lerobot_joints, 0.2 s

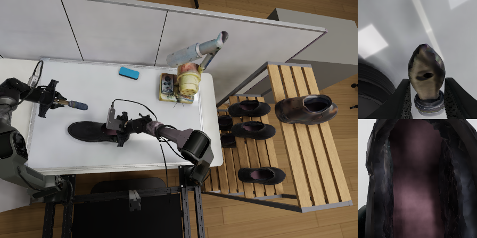R joints 52 109 -62 37 22 -63, 233 70 96, 10 53 -85, 99 -14 3, 75. L joints 15 105 -70 -32 60 -36, 366 296 135, 15 -45 -88, 89 -34 32, 25. Camera 2 7 1057, 27 -25 -93, -9 -97 24
{"right_j1.pos": 52.4, "right_j2.pos": 108.9, "right_j3.pos": -62.4, "right_j4.pos": 37.1, "right_j5.pos": 21.7, "right_j6.pos": -62.8, "right_grip.pos": 75, "left_j1.pos": 14.9, "left_j2.pos": 104.8, "left_j3.pos": -69.5, "left_j4.pos": -31.5, "left_j5.pos": 60.0, "left_j6.pos": -35.5, "left_grip.pos": 25}

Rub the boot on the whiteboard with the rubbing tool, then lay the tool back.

{"right_j1.pos": 51.8, "right_j2.pos": 108.9, "right_j3.pos": -61.8, "right_j4.pos": 37.3, "right_j5.pos": 21.0, "right_j6.pos": -61.5, "right_grip.pos": 35, "left_j1.pos": 4.9, "left_j2.pos": 96.5, "left_j3.pos": -71.0, "left_j4.pos": -26.4, "left_j5.pos": 59.8, "left_j6.pos": -33.6, "left_grip.pos": 0}
